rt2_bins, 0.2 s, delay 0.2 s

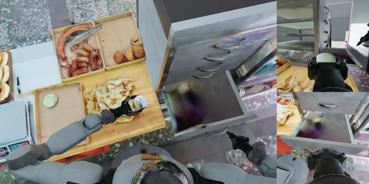R 209 -447 147, 61 22 -76, 37 -93 2, 0. L 386 21 165, 44 -89 -13, -90 -44 1, 76. Camera 91 46 1241, 31 0 -95, -1 -100 0

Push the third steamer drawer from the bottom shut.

0 137 134 112 128 127 118 255 135 150 128 131 130 132 67
